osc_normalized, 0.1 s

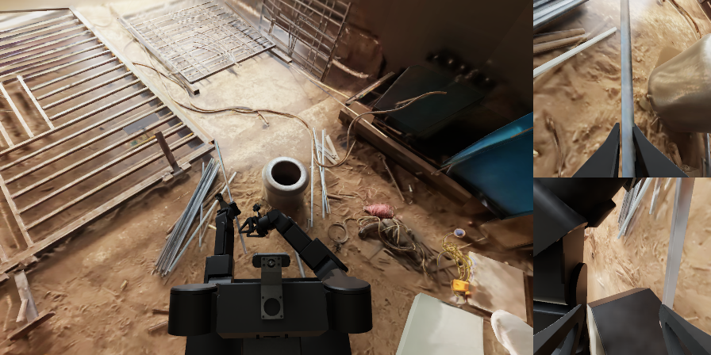R 392 89 247, -20 86 -46, 12 -45 -89, 70. L 571 154 183, 77 -15 -62, 20 -86 46, 10. Camera -144 29 1457, 57 -3 -82, -4 -100 2

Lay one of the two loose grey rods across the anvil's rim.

[-0.008, -0.004, -0.067, 0.000, -0.009, 0.011, -0.41, 0.000, 0.000, 0.000, 0.000, 0.000, 0.000, 1.00]
